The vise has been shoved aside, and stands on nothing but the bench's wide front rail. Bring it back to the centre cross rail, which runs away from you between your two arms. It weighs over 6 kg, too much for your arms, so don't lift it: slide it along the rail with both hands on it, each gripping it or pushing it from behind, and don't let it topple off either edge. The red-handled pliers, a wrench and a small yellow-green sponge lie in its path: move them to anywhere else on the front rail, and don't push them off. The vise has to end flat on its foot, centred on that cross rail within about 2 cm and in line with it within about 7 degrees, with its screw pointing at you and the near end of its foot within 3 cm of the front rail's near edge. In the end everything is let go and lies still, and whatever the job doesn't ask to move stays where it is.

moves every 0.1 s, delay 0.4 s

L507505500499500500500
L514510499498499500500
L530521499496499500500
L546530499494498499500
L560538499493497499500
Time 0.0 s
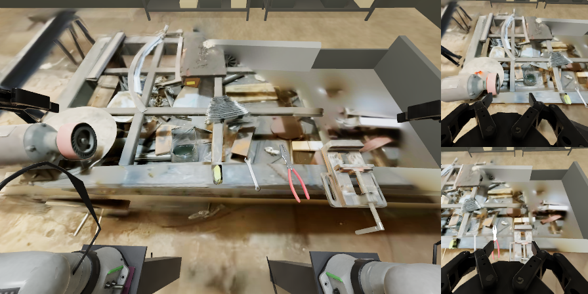C559 R614584319504588548600498497089e594539169 L387582327502587549600499499089e400537176

L568543499492496498500
L572546500492496498495
L573547500491496498495
L573548501491496498495
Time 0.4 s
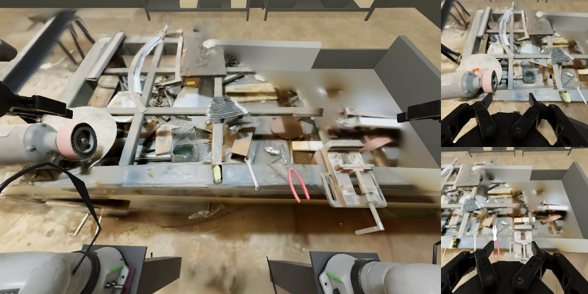C559 R614584319504588548600498497089e594539169 L396590326501590544600500499089e400536177

L573548501491496498500
L573549501491495498500
L575549501490495498500
L577547502490496498500
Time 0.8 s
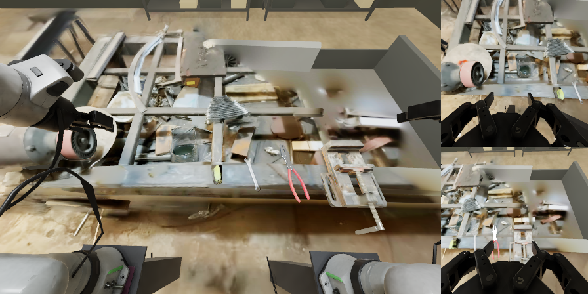C559 R614584319504588548600498497089e594539169 L416603325499594535600500502083e400530183

L579546503489496497500
L580547503489496497495
L581548503489495496495
L581549503489495496495
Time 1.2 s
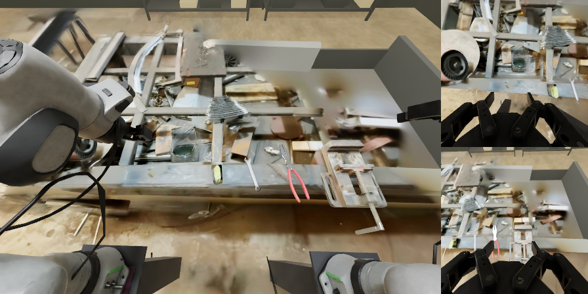C559 R614584319504588548600498497089e594539169 L435618323498596527600501506082e402521197

L580549504489495497500
L578549505489495498500
L579549506488495497500
L577547506489496496500
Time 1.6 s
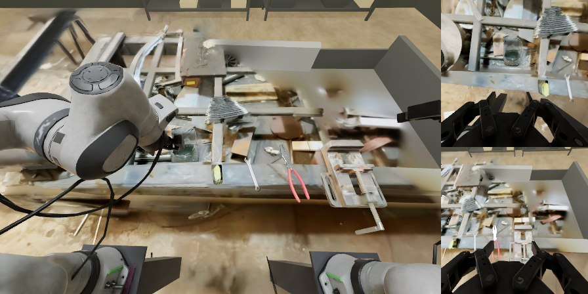C559 R614584319504588548600498497089e594539169 L456632321498598518600500509077e408514217

L574544507489496495500
L561536507491496495500
L549528506493496496500
L533516505496497498500
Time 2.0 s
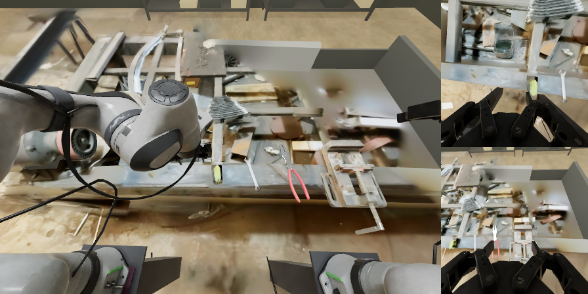C559 R614584319504588548600498497089e594539169 L476646320496600508599503512075e412512243

L520507504
L510500505
L505496505
L502495505
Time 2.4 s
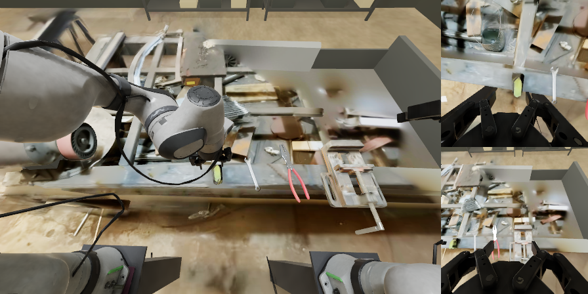C559 R614584319504588548600498497089e594539169 L490656321500600499599500514075e413517266

L502495505
L501496504
L500497502
L499498501
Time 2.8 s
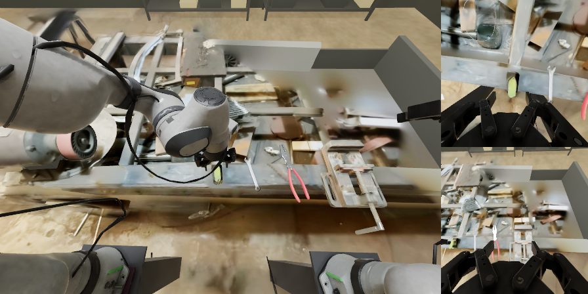C559 R614584319504588548600498497089e594539169 L492657321501600498599499515075e413519270

L498499500
L498499500
hold
hold
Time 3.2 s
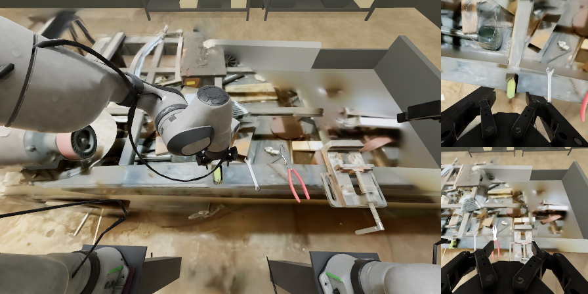C559 R614584319504588548600498497089e594539169 L493656322500600500599500516075e414519270

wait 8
L499508498499501500500
L499515497499502499500
L500525497500504499500
L502535497500505499500
L506540497499503498500
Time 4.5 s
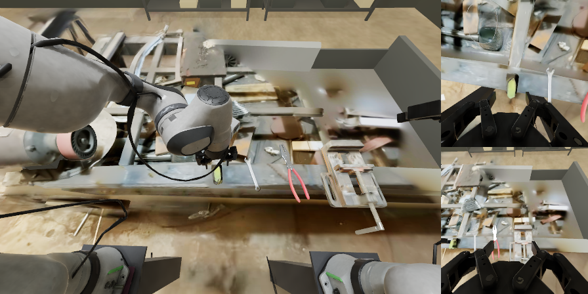C559 R614584319504588548600498497089e594539169 L492656322499600500599501516075e414519270

L508542497498502497500
L510542498497500496500
L510541500498500496500
L510537501498499497500
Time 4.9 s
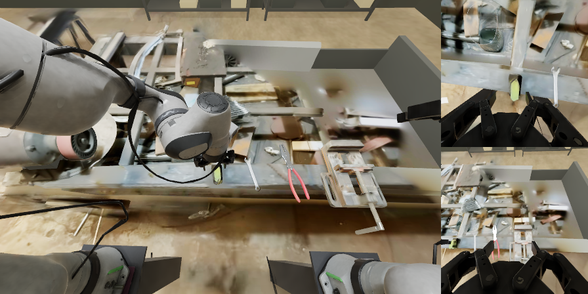C559 R614584319504588548600498497089e594539169 L490662321497600502599503511075e415520272

L511533501498499497500
L512523502499499497500
L512516503499499497500
L511510503
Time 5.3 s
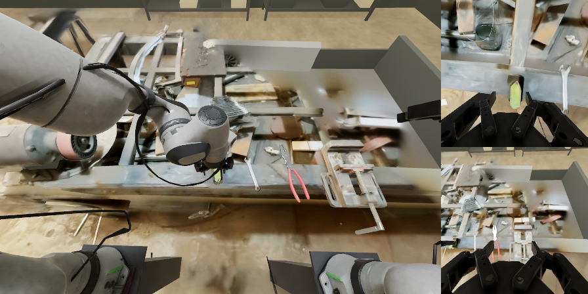C559 R614584319504588548600498497089e594539169 L489672320498600501599502510075e417524279

L511507504
L510507503499500497460
L510507503499500498460
L508507502499500498460
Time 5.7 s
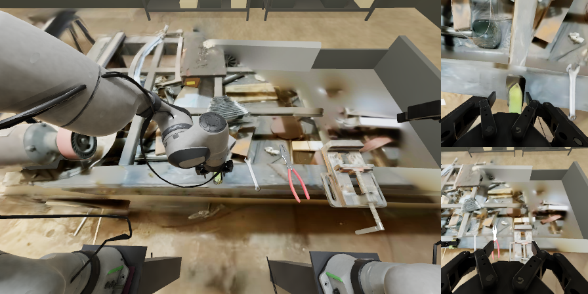C559 R614584319504588548600498497089e594539169 L490676320498600500599502511075e418526282

L506506501499500499460
L504504500500500499460
L501502500500500499460
L500500500500500500465
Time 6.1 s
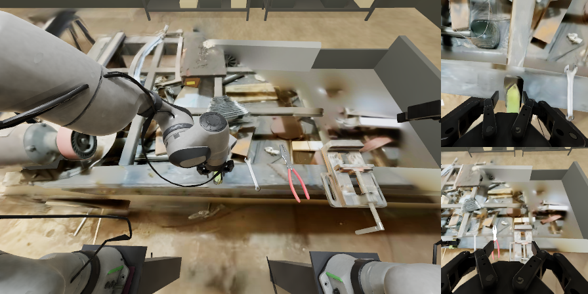C559 R614584319504588548600498497089e594539169 L491677321499600500599501511054e419527283

L500499500500500500465
L499499500500500500465
hold
hold
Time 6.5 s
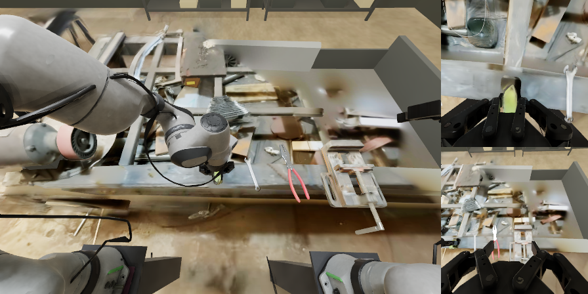C559 R614584319504588548600498497089e594539169 L492678321500600499599500511035e419529284

hold
L498499499
L498499499
L498499499
L498499499
hold
L498499499
L498499499
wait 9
L501490500
L501482500
L485472501
L468465502500503501490
L442472504501504502490
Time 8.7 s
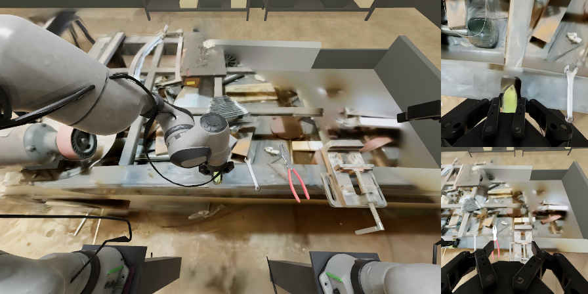C559 R614584319504588548600498497089e594539169 L492678321500600499599500511035e418528283

L424481504501505502490
L414489503501505502490
L413494502501505501490
L415495502502506500490
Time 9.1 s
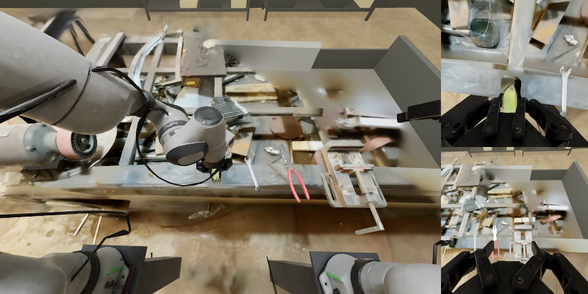C559 R614584319504588548600498497089e594539169 L487671322502600499599498512035e414523278

L418494502502506500490
L420494503502507500490
L421493504502507500490
L422493505503507500490
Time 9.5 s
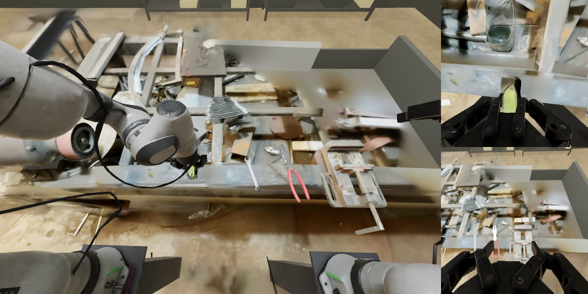C559 R614584319504588548600498497089e594539169 L460669324500600498600500509035e408517268

L421494506503507501490
L421495507502507501490
L423496507501507501490
L440504507501506500490
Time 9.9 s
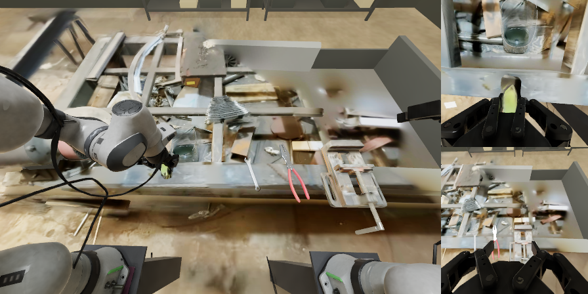C559 R614584319504588548600498497089e594539169 L434669324501600498600499506035e404513259

L456513507501505499490
L479519505500505499490
L495524504500505499490
L505526505499504499490
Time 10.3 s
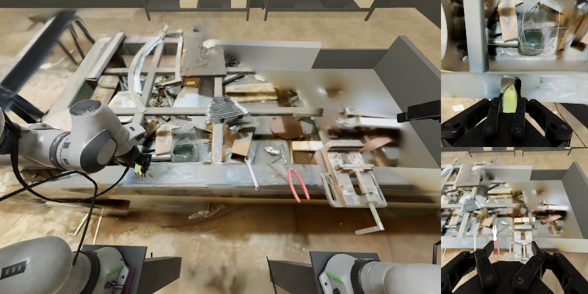C559 R614584319504588548600498497089e594539169 L409668326499600499600501503035e402512255

L508526505499502498490
L509520506
L509514507
L509509509
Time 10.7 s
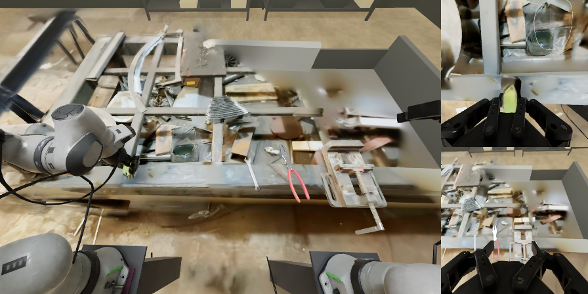C559 R614584319504588548600498497089e594539169 L401672325498600501600502500035e398513258

L509506510
L508504510
L508504509
L507505507
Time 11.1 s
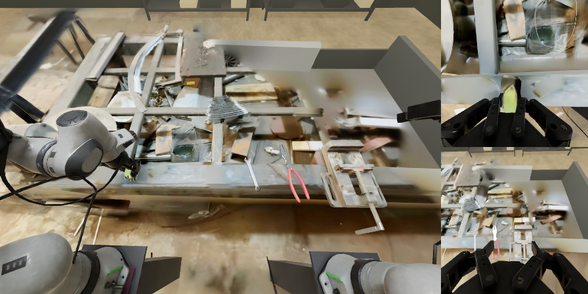C559 R614584319504588548600498497089e594539169 L401676324500600500600500500035e395514263

L505504504
L502503502
hold
hold
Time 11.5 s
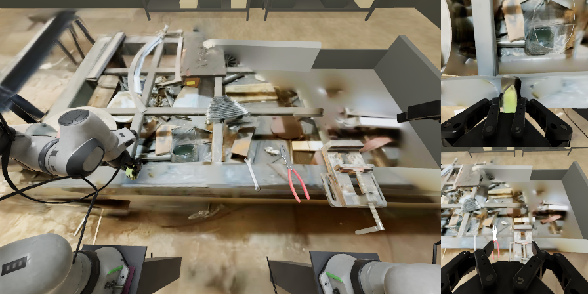C559 R614584319504588548600498497089e594539169 L403676326500600500600500499035e394515265

L499499499
L499498499
L499498499
L499498499
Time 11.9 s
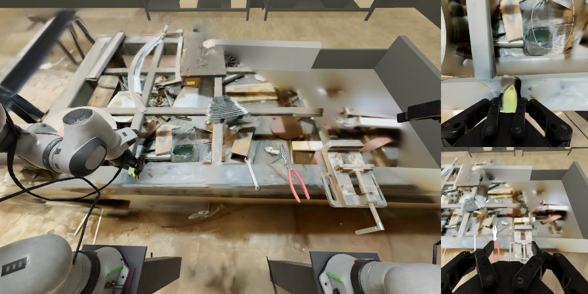C559 R614584319504588548600498497089e594539169 L404678327501600500600499499035e394515267

L499498499
L499498499
L499498499
L499498499
L499498499
L499498499
L499499499
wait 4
L500500498500501500531
L500500499500501500531
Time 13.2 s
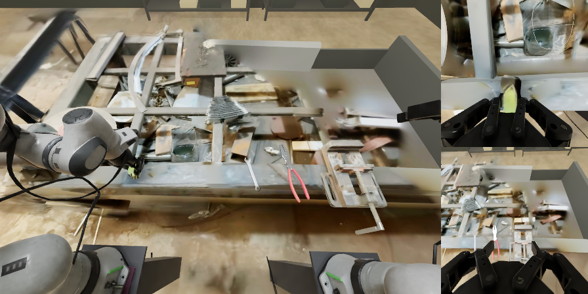C559 R614584319504588548600498497089e594539169 L403677327500600500600500499035e394515266

L500500499500500500531
L500500499500500500524
L500491499500500500515
L500482499500500500506
L500462500
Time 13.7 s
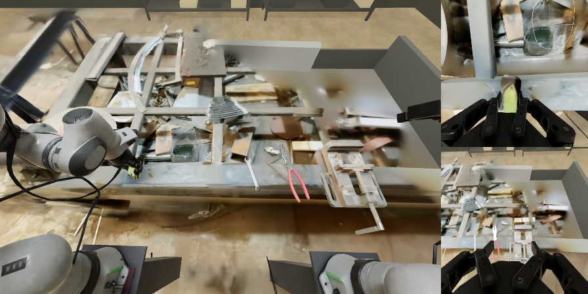C559 R614584319504588548600498497089e594539169 L403677327500600500600500499051e394515266

L499444500
L518446498
L539454498502500502500
L563474496502499501500
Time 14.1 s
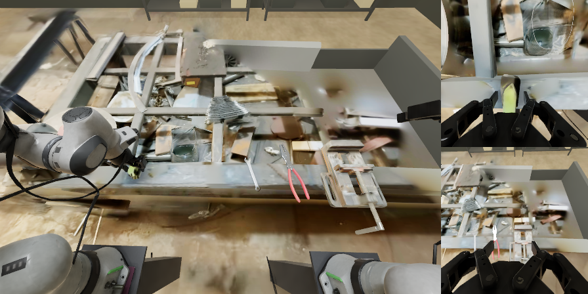C559 R614584319504588548600498497089e594539169 L404674327501600498600499500066e397514261

L577492494501497500500
L583504494500495499494
L586510497499494497494
L588512501499494497494
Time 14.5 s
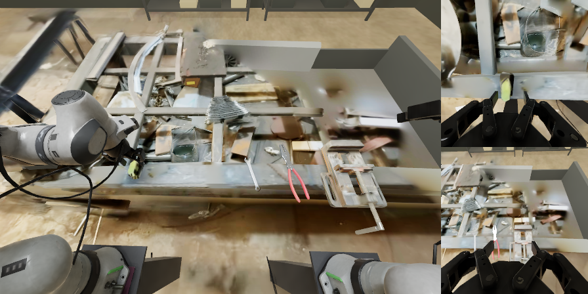C559 R614584319504588548600498497089e594539169 L413660327499600500600501500066e406511247

L592514505498494496500
L596515506498493495500
L599516506497493493500
L600516504496493493495
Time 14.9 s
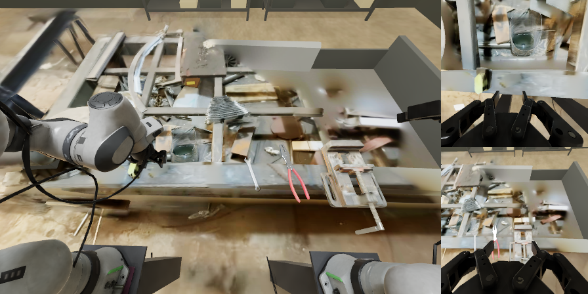C559 R614584319504588548600498497089e594539169 L435660324495600501600505504059e410511246

L599517503496493493495
L598517503495492495495
L596518504495492496500
L595519505495492497500
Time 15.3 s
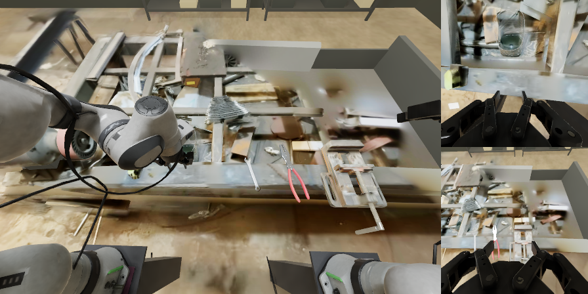C559 R614584319504588548600498497089e594539169 L460662323496600504600504508056e410514258

L594521506496493497500
L593522507496493497500
L593523507496493498500
L587524508496493498494
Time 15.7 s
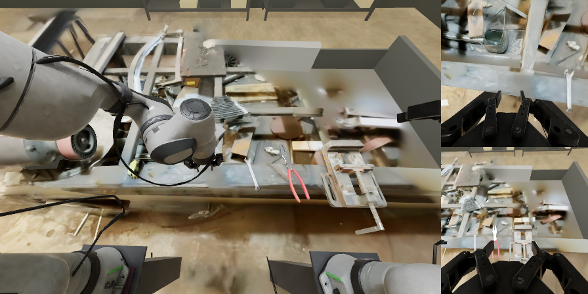C559 R614584319504588548600498497089e594539169 L487664322498600503599502514051e414520272

L582524508497494499494
L565523509497495499495
L549522510497495499500
L530519512497496499500
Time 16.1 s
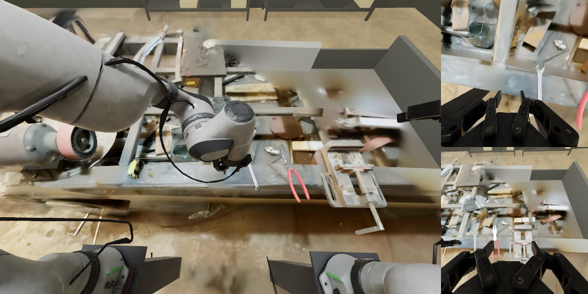C559 R614584319504588548600498497089e594539169 L512665320499600502598500518049e425529281

L516517513498497500500
L508515512498497500500
L505513510
L504512508
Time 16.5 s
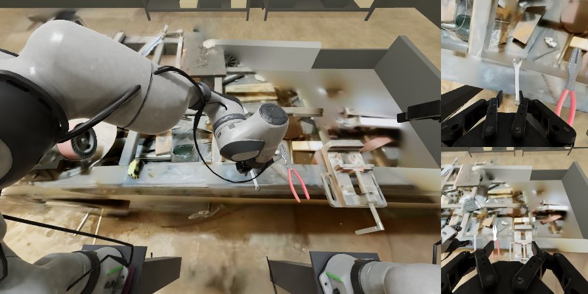C559 R614584319504588548600498497089e594539169 L529668320500600501598500521044e434536285

L504512507
L504511505
L503509503
L503505502
